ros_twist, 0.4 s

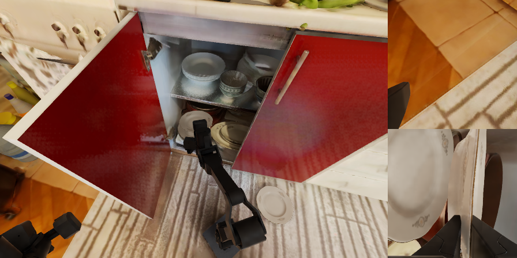R 426 -395 195, 82 -40 -42, 39 -16 91, 3. L 353 232 284, 76 2 -65, 3 -100 0, 86. Camera 61 -107 856, 48 -34 -81, -58 -82 0

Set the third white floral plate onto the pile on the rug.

right_twist: {linear: {x: -0.099, y: -0.010, z: 0.043}, angular: {x: 0.07, y: 0.30, z: 0.02}}
right_gripper: {position: 0.000}
left_twist: {linear: {x: 0.000, y: 0.000, z: 0.000}, angular: {x: 0.00, y: 0.00, z: 0.00}}
left_gripper: {position: 0.086}
